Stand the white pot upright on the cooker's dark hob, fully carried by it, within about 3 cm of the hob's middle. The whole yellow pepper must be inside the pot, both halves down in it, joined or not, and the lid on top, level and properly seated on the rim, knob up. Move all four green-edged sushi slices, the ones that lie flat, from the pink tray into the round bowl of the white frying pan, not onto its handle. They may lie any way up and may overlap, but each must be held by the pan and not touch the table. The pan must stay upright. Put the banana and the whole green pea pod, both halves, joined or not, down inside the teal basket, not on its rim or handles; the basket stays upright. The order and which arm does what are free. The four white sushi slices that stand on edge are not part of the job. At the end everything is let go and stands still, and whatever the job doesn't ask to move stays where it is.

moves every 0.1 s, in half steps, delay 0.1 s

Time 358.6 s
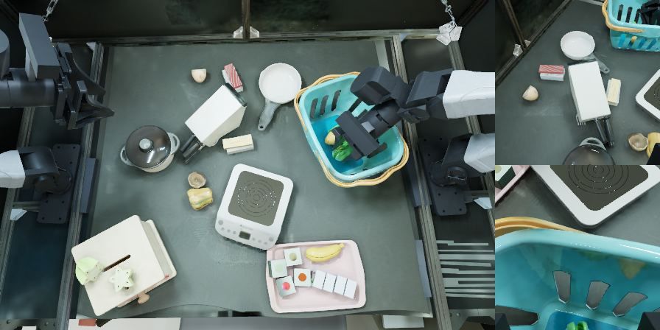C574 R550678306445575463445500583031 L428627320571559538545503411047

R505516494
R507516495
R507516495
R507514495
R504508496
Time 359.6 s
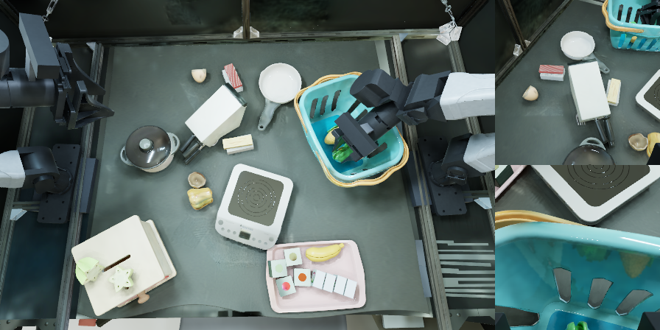C574 R551680306445575463446501584032 L428627320571559538545503411047

R500502498500500500514
hold
hold
hold
hold
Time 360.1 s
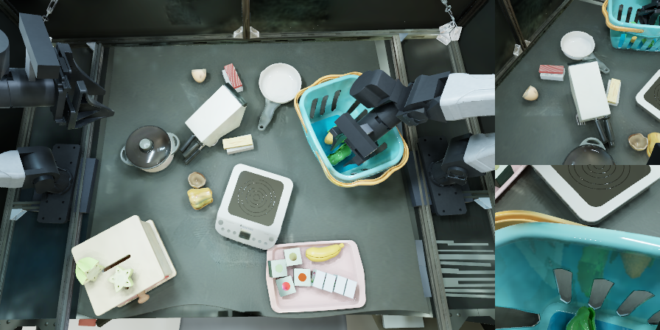C574 R551680305445575463446501584047 L428627320571559538545503411047

R500488500
R500474500
R502446500
R502420500
R502400500500502498500
R513400495497504494500
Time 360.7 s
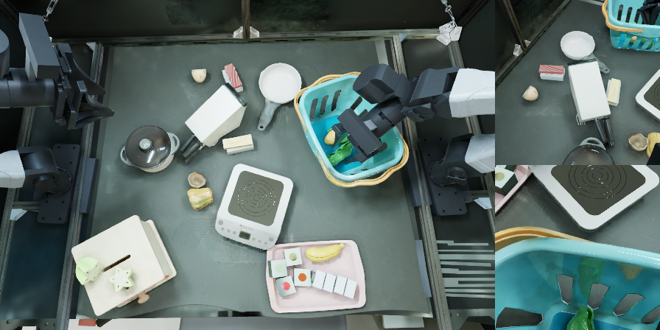C574 R550673306444574464446500584047 L428627320571559538545503411047

R524408484495512489500
R532416479495520487500
R536420467499526490500
R532422465503530494500
R531430457504534498500
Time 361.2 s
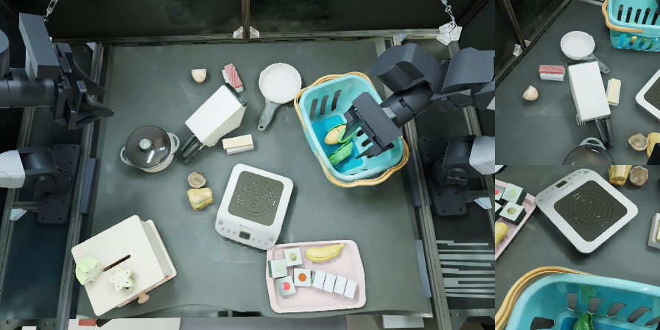C574 R551655302441574467451500587047 L428627320571559538545503411047

R529438455504538500500
R527452451504542502500
R525460452504548504500
R523476450503548508500
R519490454503550510500
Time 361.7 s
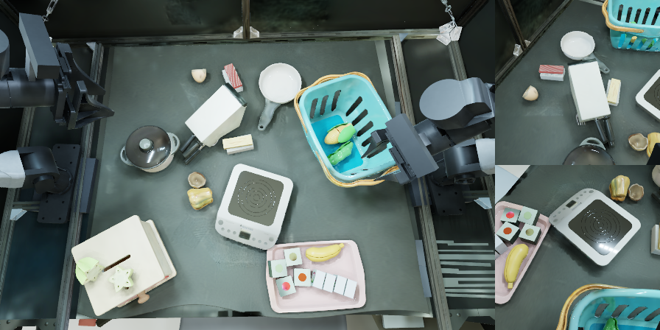C574 R556645287435572477462495592047 L428627320571559538545503411047

R517508455501546510500
R512520459501544510500
R510526459501538510500
R506526456501532510500
R506530456501528508500
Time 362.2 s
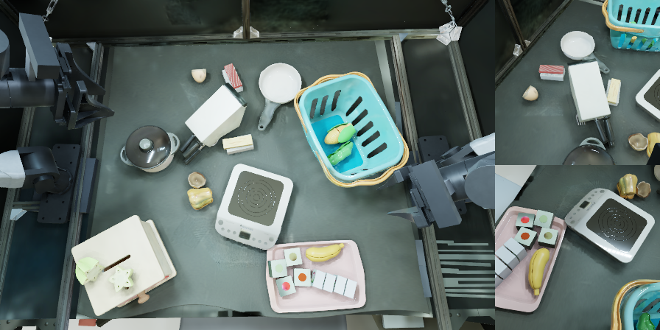C574 R562649271431571486472491595047 L428627320571559538545503411047

R507534454501524508500
R509538455501522508500
R509540453501520508500
R501524472499518508500
R499522474497518510500
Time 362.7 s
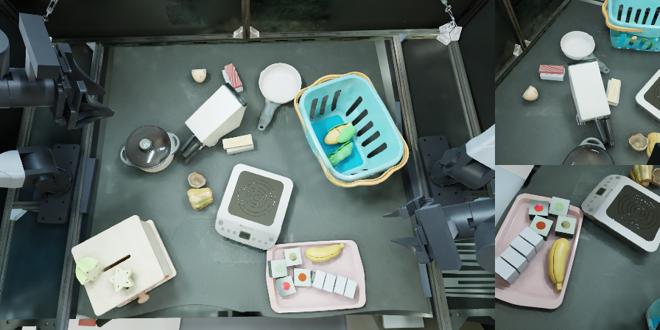C574 R566658259430571493476486596047 L428627320571559538545503411047

R496520476497518510500
R499524472499516508500
R498518480499512506500
R495512485497512508500
R495508485495510508500
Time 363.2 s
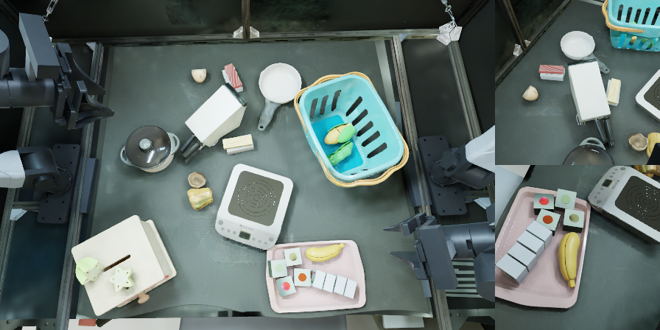C574 R568664254429570498482485597047 L428627320571559538545503411047

R497512486497510508500
R499512488499508506500
R497510490499508506500
R497508492499508506500
R495506489499506506500
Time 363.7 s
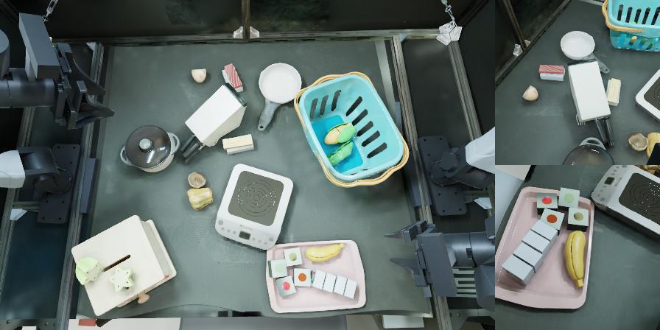C574 R569667251428569500485485598047 L428627320571559538545503411047

R497506490500506504500
R495502493500506504500
R494498497500504504500
R492492497499504506500
R492490497499502506500
